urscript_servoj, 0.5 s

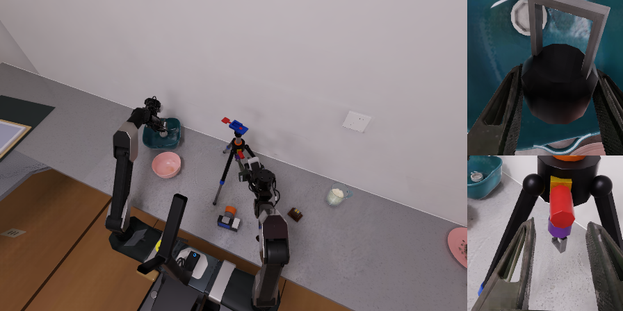R joints 26 98 -53 -42 18 -5, 401 -77 289, 70 70 -13, 71 -70 1, 34. L joints 14 134 -128 50 1 -2, 515 454 134, 45 12 -88, 25 -97 0, 46. Camera -161 -277 1152, 54 24 -81, 41 -91 0
servoj([0.4477, 1.7173, -0.9201, -0.7389, 0.3117, -0.0878]) # right
rq_move(156) # right
servoj([0.2371, 2.3343, -2.2269, 0.8812, 0.0154, -0.0309]) # left
rq_move(122) # left

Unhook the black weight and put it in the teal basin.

rq_move(159) # right
servoj([0.2214, 2.4701, -2.2397, 0.8873, 0.0177, -0.0372]) # left
rq_move(252) # left
